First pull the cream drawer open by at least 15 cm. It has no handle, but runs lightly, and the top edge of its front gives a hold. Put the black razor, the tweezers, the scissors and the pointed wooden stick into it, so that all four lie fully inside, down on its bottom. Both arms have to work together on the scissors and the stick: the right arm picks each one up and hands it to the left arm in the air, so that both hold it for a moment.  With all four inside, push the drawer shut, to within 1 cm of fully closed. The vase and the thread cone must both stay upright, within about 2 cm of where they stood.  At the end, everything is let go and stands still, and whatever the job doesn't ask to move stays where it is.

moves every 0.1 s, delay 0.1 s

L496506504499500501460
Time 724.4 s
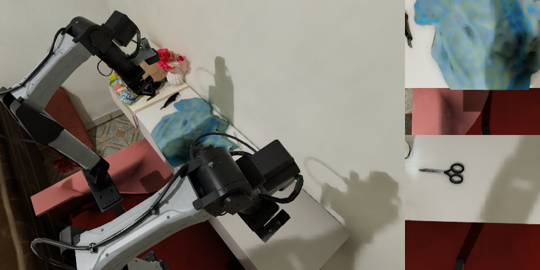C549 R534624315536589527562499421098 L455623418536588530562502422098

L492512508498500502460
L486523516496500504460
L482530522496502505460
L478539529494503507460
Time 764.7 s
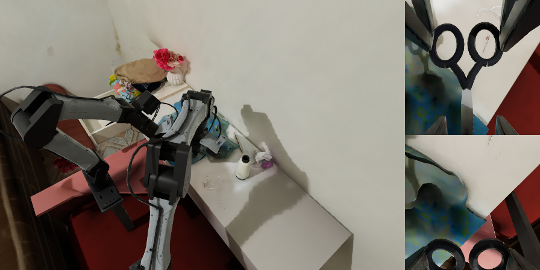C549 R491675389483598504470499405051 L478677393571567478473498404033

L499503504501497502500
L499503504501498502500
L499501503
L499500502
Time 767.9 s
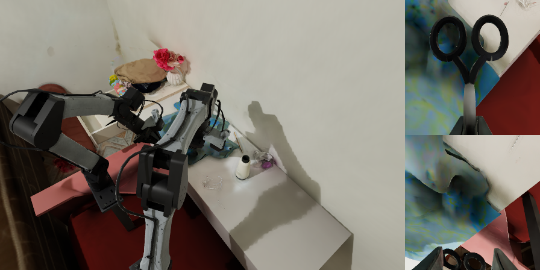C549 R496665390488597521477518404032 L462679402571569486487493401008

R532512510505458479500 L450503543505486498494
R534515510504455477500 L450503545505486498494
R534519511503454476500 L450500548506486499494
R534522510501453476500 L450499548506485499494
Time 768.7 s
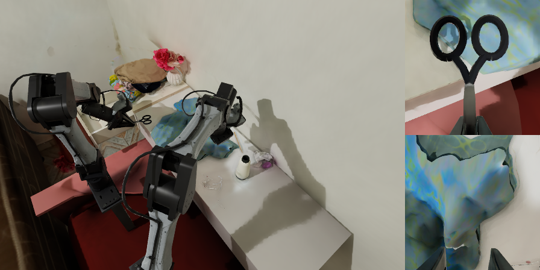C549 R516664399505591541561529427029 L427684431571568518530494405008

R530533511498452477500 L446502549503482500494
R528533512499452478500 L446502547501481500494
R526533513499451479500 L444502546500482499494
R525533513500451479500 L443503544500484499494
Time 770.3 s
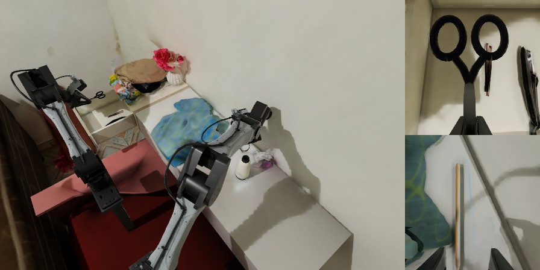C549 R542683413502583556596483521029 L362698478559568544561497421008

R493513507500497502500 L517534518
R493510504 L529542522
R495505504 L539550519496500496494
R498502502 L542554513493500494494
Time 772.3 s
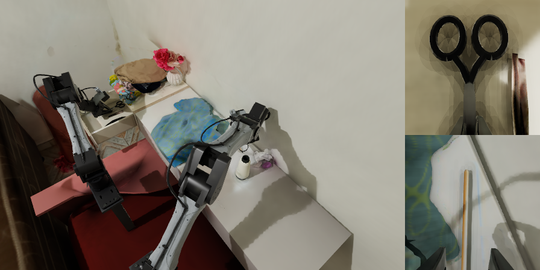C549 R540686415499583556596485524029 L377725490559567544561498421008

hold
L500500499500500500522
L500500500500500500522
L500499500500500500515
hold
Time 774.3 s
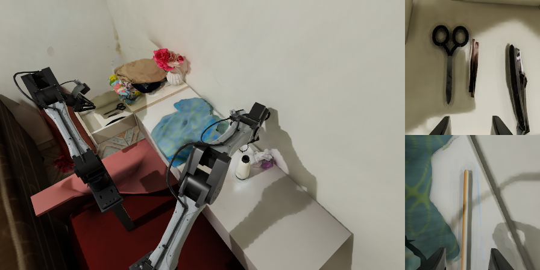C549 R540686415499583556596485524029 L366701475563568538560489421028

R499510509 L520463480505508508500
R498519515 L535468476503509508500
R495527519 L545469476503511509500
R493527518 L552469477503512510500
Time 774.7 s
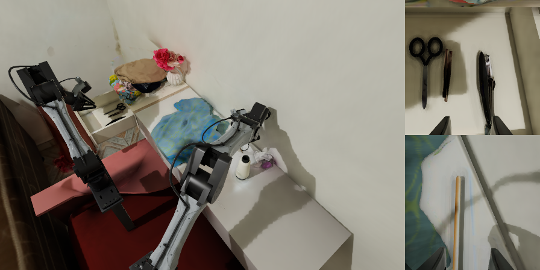C549 R542689418500582557596484524029 L374693467563570534555491417028

R492523514 L551470477503512510500
R495517508 L543473479503510509500
R496515504 L536477481502508508500
R494518502 L526481486502506506500
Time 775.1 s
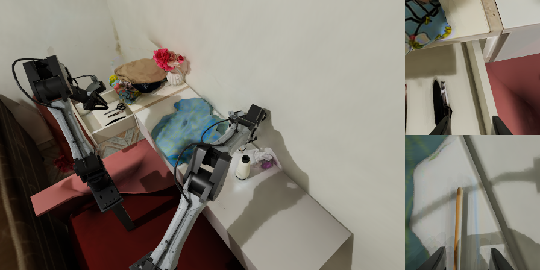C549 R541695422500582557596483524029 L393687459563574525543494410028

R492521499 L519484490502504505500
R491522496497500503500 L509487496503502504500
R490522494496500503500 L503488499503500504500
R491519494496500503500 L498489501504500503500
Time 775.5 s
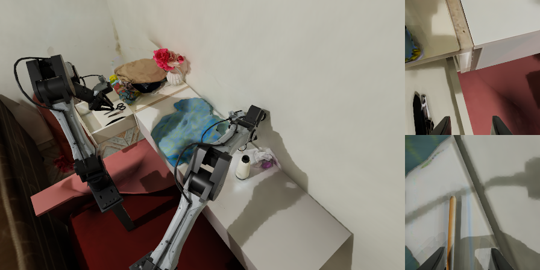C549 R542696424501580559595481524029 L400685456562576520538493408028

R491518494496500503500 L498489502504500503500
R491517494496500503500 L498489502504500503500
R491518494496500503500 L498489502504500503500
R491516494496500503500 L498490502504500502500
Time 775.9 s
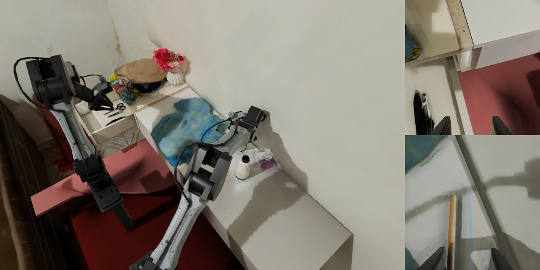C549 R542697424501580560595481524029 L400684456561576521539494408028

R491515494496500503500 L499494501
R492514494496500503500
R492514494496500503500
R492514494496500503500
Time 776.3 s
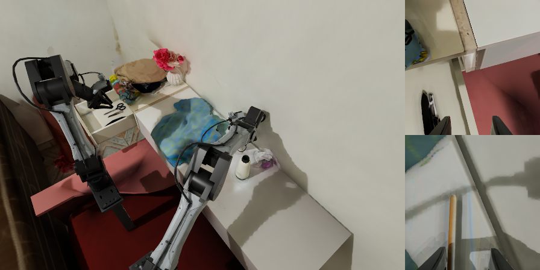C549 R542697424501580560596481523029 L399682456560577523539497408028

R492514494496500503500
R492514494496500503500
R492514494496499503500
R492514494496499502500
R492514494496499502500
R492514494496499502500
R492514494496499502500
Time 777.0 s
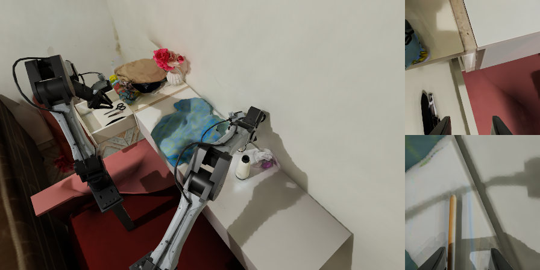C549 R542697424502580560596481523029 L399682456560577523539497408028

R492514494496499502472
R492514494496499502472
R497512494495501501492
R501511493496501501500
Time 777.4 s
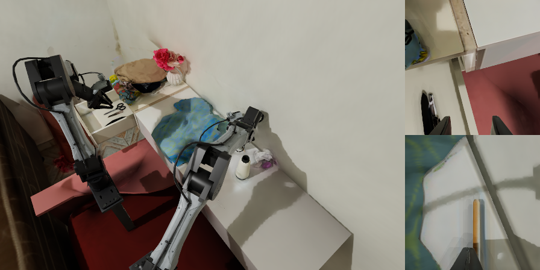C549 R539697425499580560595483524000 L399682456560577523539497408028

R501510494496501500500
R501509494497501500500
R502497496499501499500
R503484498501501498500
R501466495
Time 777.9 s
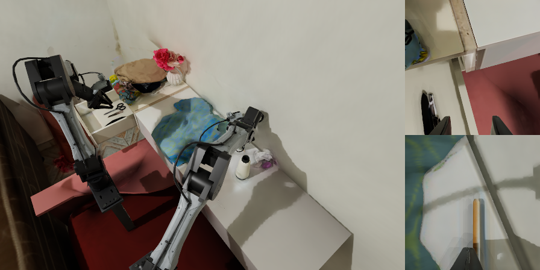C549 R539697425499580560595483524000 L399682456560577523539497408028

R499449492
R498438492502500498500
R498426497506500496500
R498420504511498494500 L510497496500503500500
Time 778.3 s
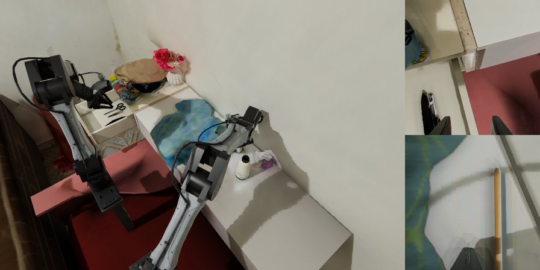C549 R537697418497586551596489525000 L399682456560577523539497408028

R497415510515496492500 L520495491500506501500
R490417511518493490500 L537489484500512501500
R483422510518490488500 L549486478500517502500
R474428512521486485500 L557484473500520503500
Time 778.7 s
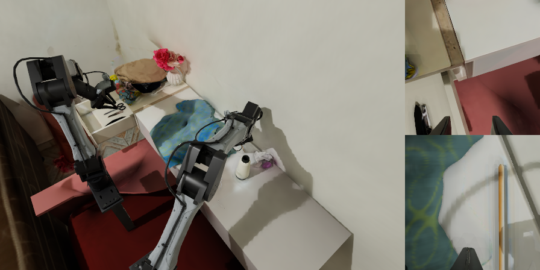C549 R534689414498587550596488526000 L407679453561577519532499405028

R469431513523482482500 L560484469499521503500
R459435513526477478500 L561484468499522504500
R453439513528474475500 L560485468499521504500
R445442513529471473500 L559486468498521504500
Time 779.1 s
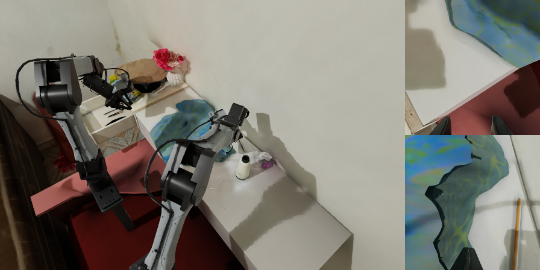C549 R523684415500578562588469537000 L428672444562578505508501400028

R441445512529469472500 L558486467497520504500
R440446512530468471500 L558485469497519504500
R440446511530467471500 L558482473499519504500
R439446511530466471500 L553480479501516504500
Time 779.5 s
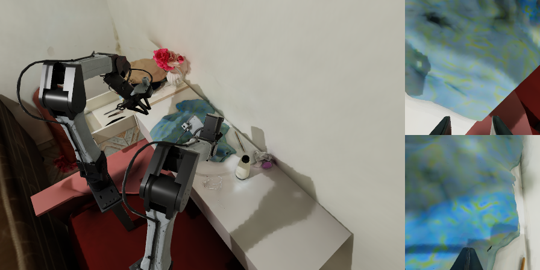C549 R504682416497562578563440549000 L450668432559580487481498402028

R437446511531466470500 L548480482501514504500
R443446510530469473500 L536485488501510504500
R449447509527472476500 L528490493500507503500
R469447509522481484500 L515498498499503503500
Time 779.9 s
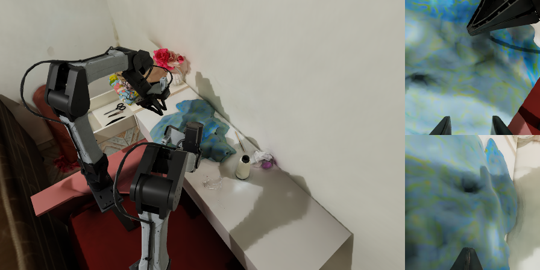C549 R486681416485547587530418549000 L465661426555581479464501407028

R483448509518487490500 L507503501498501503500
R492450508515492494500 L503505504498500503500
R494450509514493496500 L502505504498500503500
R494450509514494497500 L502504504498500503500
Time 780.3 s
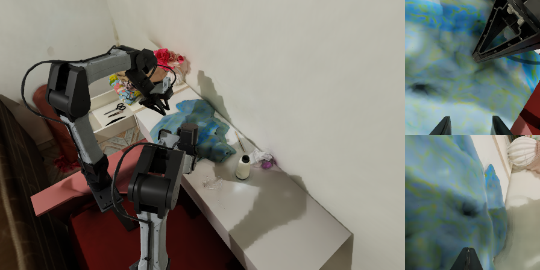C549 R481681416480544588518414547000 L467660425554581479462501407028

R494450509514495497500 L502504504498500503500
R496453509513496498500 L502504503
R498463507510497499500 L502502501
R499478506506498499500
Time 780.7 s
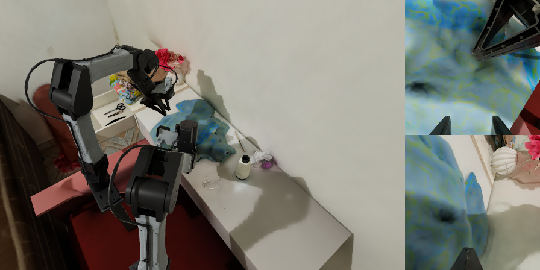C549 R480672417477537590515410541000 L468661425552582477462498407028

R500489504
R501495502
R502497502
R502497501
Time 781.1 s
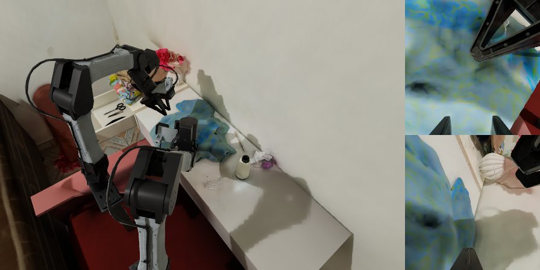C549 R479669418476534591514409538000 L468661426552582477462498407028

R501498501
hold
hold
R517502498494508506527
R532504495488516513527
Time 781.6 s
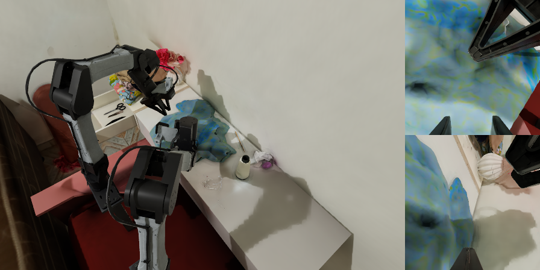C549 R479669419476534591514409538005 L468661426552582477462498407028

R549505493483524520517
R563504492481531524500
R568505492480534526500
R567505491480536527500
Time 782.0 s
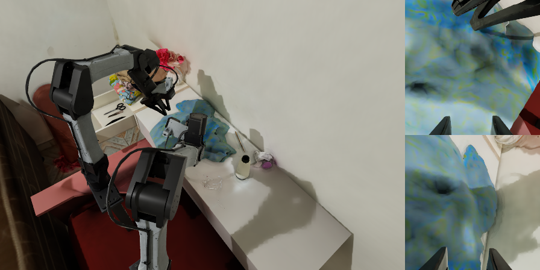C549 R492671416487550586538422551027 L468661425552582477462498407028

R566506491480536527500
R566512491479536528500
R566522491478536528500
R564532490476535528500
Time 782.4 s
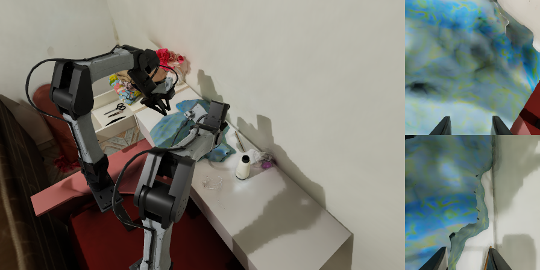C549 R513666414500567575571448547027 L468661425552582477462498407028

R557533490478532525500
R550529492482529522500
R541529494486523517500
R534532495488519514500
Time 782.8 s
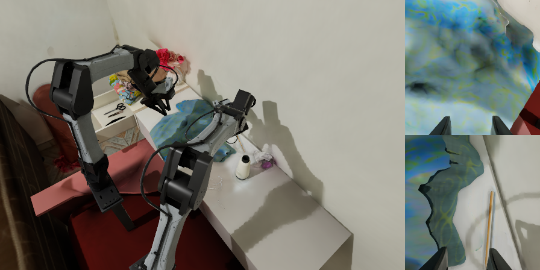C549 R530669412503582558592476530027 L468661425552582477462498407028

R527539496490514511500
R524544496491511509500
R522551496492508507500
R521555496493505506500
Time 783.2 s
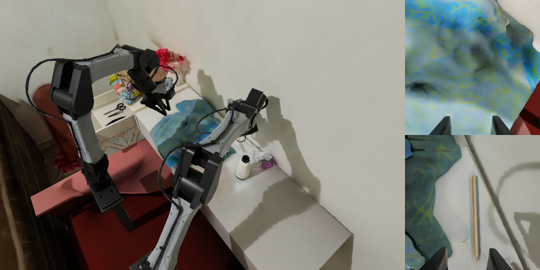C549 R538673413503585553597484520027 L468661425552582477462498407028

R514547495494504505500
R509536496495503504500
R504527496496502504500
R503525496496502503500
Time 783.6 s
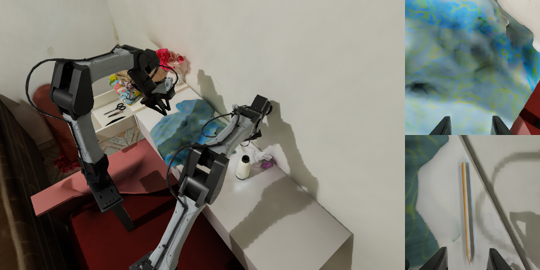C549 R542679413503586551597486518027 L468661425552582477462498407028

R502526496496502504500
R502526495495502504500
R502524495495502504500
R501517496497501503500
